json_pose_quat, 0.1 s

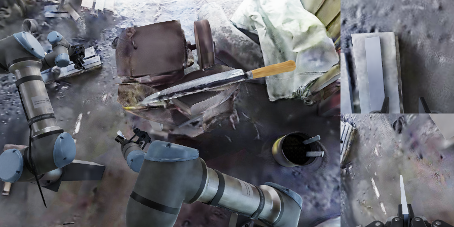R 214 192 324, 22 54 -81, -30 -75 -59, 8. L 627 747 62, -4 -5 -100, -88 -46 6, 42. Camera 162 -217 1431, 21 21 -96, 30 -95 -14
{"right": {"position": [0.214, 0.192, 0.324], "rotation": [0.303, -0.934, 0.178, -0.059], "gripper": 0.008}, "left": {"position": [0.627, 0.747, 0.062], "rotation": [0.031, 0.855, -0.517, -0.003], "gripper": 0.042}}

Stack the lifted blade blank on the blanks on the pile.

{"right": {"position": [0.215, 0.192, 0.324], "rotation": [0.303, -0.935, 0.177, -0.059], "gripper": 0.000}, "left": {"position": [0.567, 0.655, 0.075], "rotation": [0.120, 0.794, -0.595, 0.023]}}
